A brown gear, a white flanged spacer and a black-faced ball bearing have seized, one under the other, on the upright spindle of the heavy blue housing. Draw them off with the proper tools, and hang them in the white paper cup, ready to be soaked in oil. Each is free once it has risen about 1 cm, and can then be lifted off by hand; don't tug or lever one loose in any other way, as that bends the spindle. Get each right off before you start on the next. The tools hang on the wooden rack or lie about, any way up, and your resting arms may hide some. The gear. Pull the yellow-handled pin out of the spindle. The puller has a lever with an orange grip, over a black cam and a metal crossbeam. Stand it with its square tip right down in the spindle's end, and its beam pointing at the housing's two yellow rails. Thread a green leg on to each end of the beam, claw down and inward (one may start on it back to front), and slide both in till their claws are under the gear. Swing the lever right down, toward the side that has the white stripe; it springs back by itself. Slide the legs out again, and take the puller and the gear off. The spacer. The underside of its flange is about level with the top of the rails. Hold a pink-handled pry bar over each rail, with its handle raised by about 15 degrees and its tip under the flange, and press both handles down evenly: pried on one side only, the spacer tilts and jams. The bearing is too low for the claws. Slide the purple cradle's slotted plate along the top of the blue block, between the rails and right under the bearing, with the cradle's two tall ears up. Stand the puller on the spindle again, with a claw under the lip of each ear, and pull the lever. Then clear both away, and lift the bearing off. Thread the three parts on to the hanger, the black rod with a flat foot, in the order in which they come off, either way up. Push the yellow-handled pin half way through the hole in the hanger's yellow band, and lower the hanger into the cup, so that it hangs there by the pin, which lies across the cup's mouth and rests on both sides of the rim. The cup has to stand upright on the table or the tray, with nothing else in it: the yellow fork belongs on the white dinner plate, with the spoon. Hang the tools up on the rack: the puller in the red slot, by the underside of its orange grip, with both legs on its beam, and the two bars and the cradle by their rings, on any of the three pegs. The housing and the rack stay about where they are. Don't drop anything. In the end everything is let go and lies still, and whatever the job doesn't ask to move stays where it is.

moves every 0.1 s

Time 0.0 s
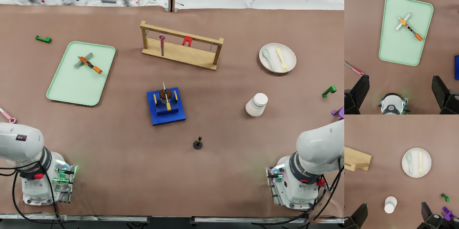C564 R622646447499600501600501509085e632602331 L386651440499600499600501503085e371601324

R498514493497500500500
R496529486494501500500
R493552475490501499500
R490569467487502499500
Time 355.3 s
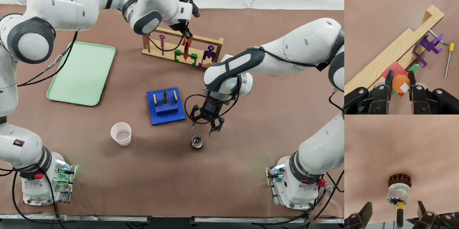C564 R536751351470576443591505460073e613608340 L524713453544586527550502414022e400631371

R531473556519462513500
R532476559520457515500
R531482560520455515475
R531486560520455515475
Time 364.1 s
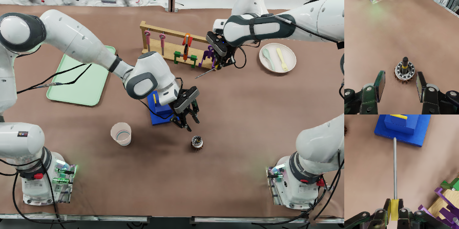C564 R555727421484598487447503585013e623606341 L527740349552571453433499426046e389642383

R457447485499480506490 L510523482500503498500
R461453487499482506490 L507513490
R469463490499485505490 L505507496
R475470491499488505490 L503505500
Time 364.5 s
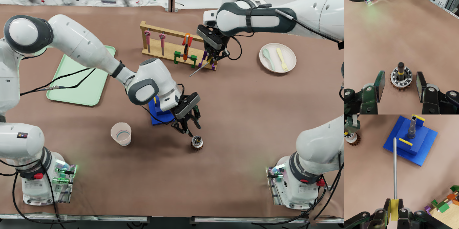C564 R545714418484597484434502575013e622606338 L529743346552570451432500426046e392646385

R483481494499491504490 L502505500
R489489496499494504490 L502506499
R493494497499496504490 L501506498
R495496497499497503490 L501506497
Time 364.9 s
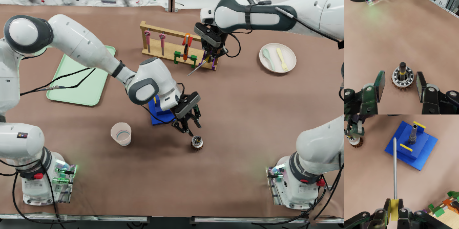C564 R543711417484597483431501573013e621606338 L529743346553570452432500426046e392646385

R495497497499497503490 L501506497
R495497497499497503490 L501506497
R495497498499497504490 L501506497
R495497498499497504490 L501506498
R495497498499497504490 L501505499
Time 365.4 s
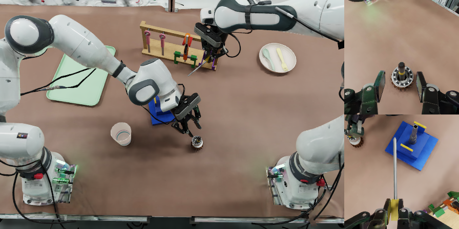C564 R543711417485597483431502572013e621606338 L529744346552571452431501427046e393646385

R495497498499497503490 L501503500
R495497498499498503490 L501502500
R495497498499498503490
R495497498499498503490
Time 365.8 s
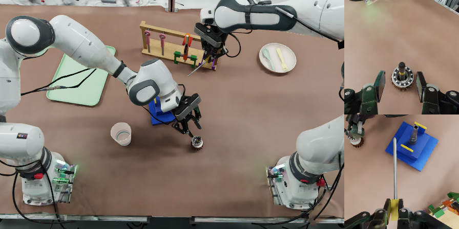C564 R543711417484597483430501572013e621606338 L529744346552571452431501428046e393646385

R495497498499498503490
R495497498499499503490
R495497498499499503490
R496497498
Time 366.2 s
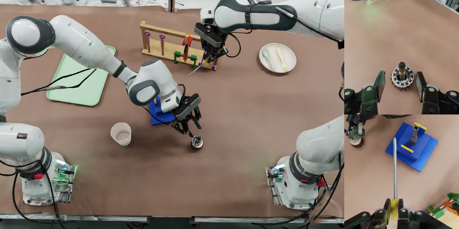C564 R542711417484597483430501572013e621606338 L530745346552571452431501427046e393646385

R496497499
R496497499
R496497499
R496497499
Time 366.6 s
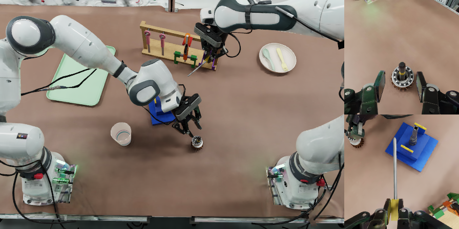C564 R542711417484597483430501572013e621606338 L530745346552571452432501427046e393646384

R496497499
R497497499
R499498500
hold
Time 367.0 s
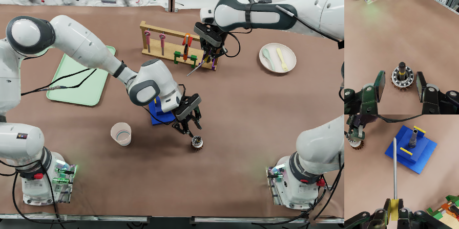C564 R541711416482597482430500571013e621606338 L530745346552571452432501427046e394647384

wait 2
L503506496
L507513492
L511516489
L514517487
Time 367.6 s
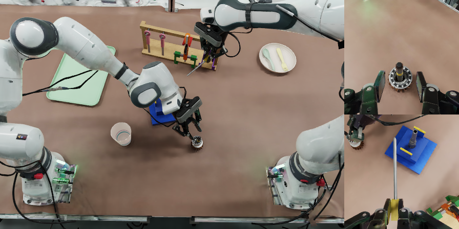C564 R541711417482597482429500571013e621606338 L530748344550572451431499428046e396648384

L516515489
L516513491
L512508496
L508503500
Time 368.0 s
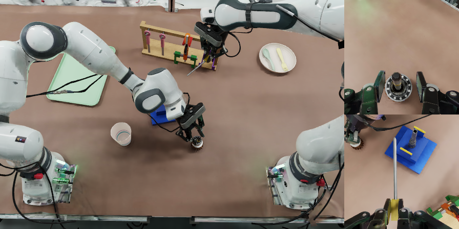C564 R541711417482597482430500571013e622606338 L533753340549572451430499428046e401651384

L505500503
L504498504
L503498504
L503497503
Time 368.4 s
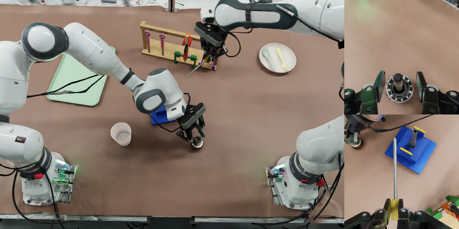C564 R541711417482597482430500571013e622606338 L534753340549572451430499428046e401651384

L503497503501499498460
L502498502501499498460
L502498502501498498460
L502498502501498498472
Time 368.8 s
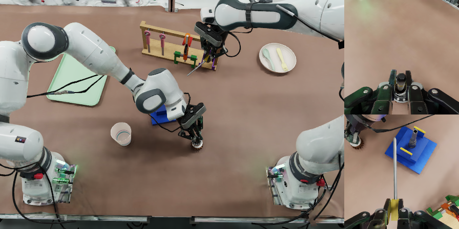C564 R542710417482597482430500571013e622606338 L534753340550572451430499428013e401651384

L502498502501498498486
L502498501501499498487
L502498501501499498487
L502498501500499498487
L502498501
L502498501
L502498501
L502498501
L502487502
L501476502500498499490
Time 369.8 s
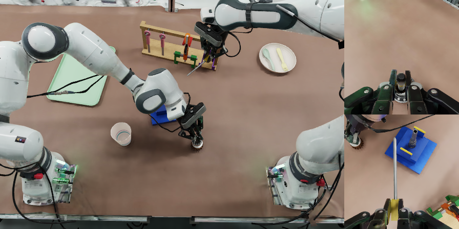C564 R542710417482597482429500571013e622606338 L535753340550571451431500428012e401651384

L493464509501493499490
L485455516501488500490
L469451528501481501490
L453451536502476503490
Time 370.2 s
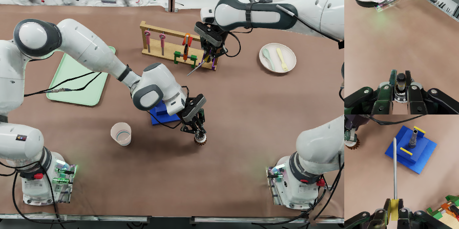C564 R541710417482597482429500571013e622606338 L536741345559568456440500420012e396647384

L442453541503472504490
L436457541503470505490
L435461540504469507490
L436465539504469508490
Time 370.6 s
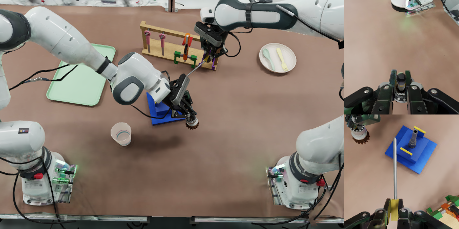C564 R541710417482597482429500571013e622606338 L525725359571565473466498406012e381632378

L440470537504470508490
L444474536504472508490
L451483530504476508490
L458491526504480508490
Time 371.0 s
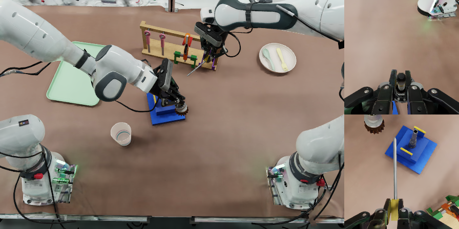C564 R542710417482597482429500571013e622606338 L514713368574567490490497401012e371618365

L469501517504486507490
L478507511504490506490
L485510506504494505490
L488510504503495505490
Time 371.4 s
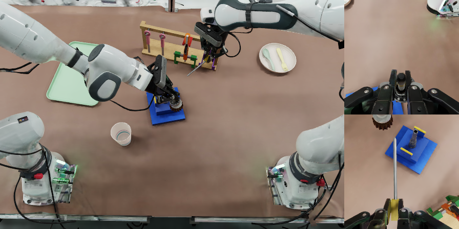C564 R542710416482597482429500571013e622606338 L509712371573568496496498400012e369614359

L490509504503496505490
L490508505503496504490
L490509505503496504490
L490509506503496505490
L490509506503496504490
L490509506503496504490
L490509506503496504490
L490509506503496504490
L490509506503496504490
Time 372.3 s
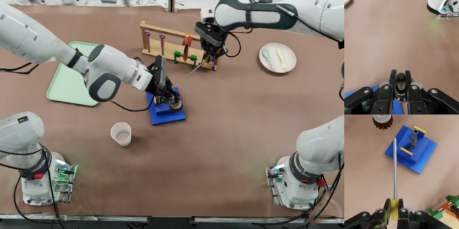C564 R542710417482597482429500571013e622606338 L509713371573568496497497400012e369613359

L491508505503496504490
L493506504504497504490
L495503503504499503490
L498501503503499502490
